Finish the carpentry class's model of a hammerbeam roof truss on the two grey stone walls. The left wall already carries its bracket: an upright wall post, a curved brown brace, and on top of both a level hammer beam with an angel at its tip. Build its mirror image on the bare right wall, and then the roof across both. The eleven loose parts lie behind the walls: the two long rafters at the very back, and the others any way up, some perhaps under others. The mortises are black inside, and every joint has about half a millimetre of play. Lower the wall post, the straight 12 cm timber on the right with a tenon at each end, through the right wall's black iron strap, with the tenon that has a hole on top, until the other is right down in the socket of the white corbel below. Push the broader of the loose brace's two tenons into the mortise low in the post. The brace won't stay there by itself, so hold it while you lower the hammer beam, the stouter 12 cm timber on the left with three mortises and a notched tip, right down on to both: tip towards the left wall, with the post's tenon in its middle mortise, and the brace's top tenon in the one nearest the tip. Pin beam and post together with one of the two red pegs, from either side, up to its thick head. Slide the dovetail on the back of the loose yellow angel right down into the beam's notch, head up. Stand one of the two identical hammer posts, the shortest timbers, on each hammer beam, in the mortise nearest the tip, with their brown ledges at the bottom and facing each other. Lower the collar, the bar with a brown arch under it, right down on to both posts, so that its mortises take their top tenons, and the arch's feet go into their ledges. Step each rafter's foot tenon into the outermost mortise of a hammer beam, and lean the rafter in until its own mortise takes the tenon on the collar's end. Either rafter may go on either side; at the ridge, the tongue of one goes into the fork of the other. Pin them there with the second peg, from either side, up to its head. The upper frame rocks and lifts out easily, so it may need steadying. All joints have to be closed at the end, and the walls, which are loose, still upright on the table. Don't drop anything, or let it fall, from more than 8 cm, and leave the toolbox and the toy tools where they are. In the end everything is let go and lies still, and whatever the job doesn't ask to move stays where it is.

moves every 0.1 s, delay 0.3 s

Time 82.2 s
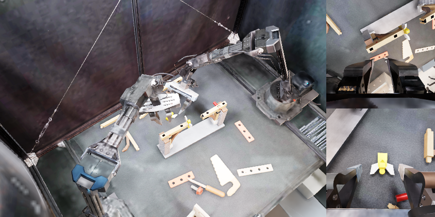C559 R512792426466578447416500554059 L502742382520598493402520490023

R501502499 L472491499503490508500
R501502499 L484497502502495504500
L491500503501497501500
L493501504501497500500
L493501504501497500500
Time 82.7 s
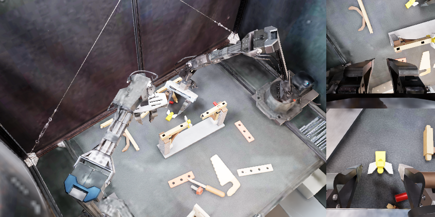C559 R512794427465578448417500555059 L486736379499600499403498476023

L494502504500497500500
L494501504500497500500
L496501502
L498501501
hold
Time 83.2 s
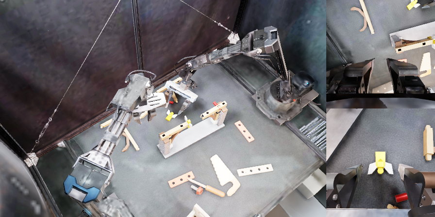C559 R512794427465578447417501556059 L485736380498600499403498474023

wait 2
R500502500
R500506500
R500506500
R500506501
R499506501
R499507501
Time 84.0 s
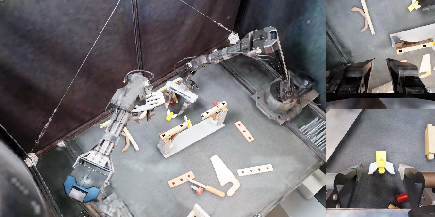C559 R512795426466577447417502556059 L484736380498600499404498473023

R500507501
R500508500
R500507501
R499506501
R499505501
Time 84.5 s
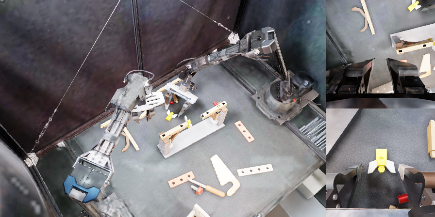C559 R512798426466577447417502556059 L484736380498600499404498473023

R499502501
R500502500
hold
hold
R500501500500499501460
